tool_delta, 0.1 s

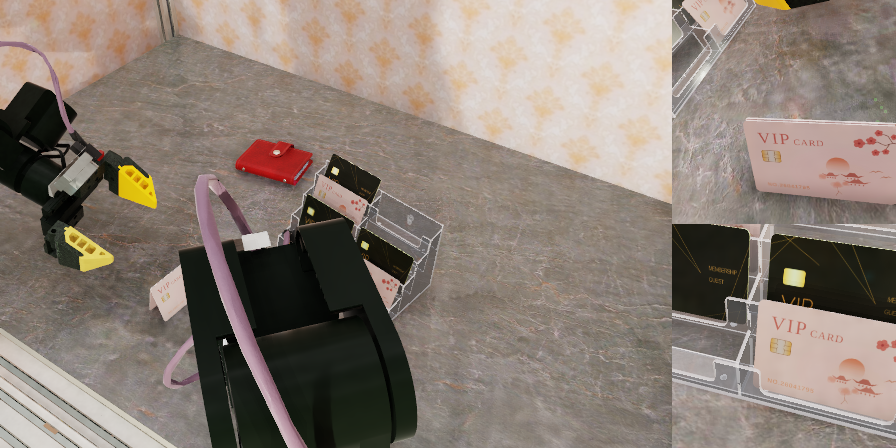R -11 585 518, 39 45 80, 89 2 -45, 92. L -262 569 611, 88 34 -34, -40 14 -91, 92. Camera 652, 0 68 74, 100 0 0

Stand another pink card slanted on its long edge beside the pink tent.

R520514521481507513501 L502498500501501501501
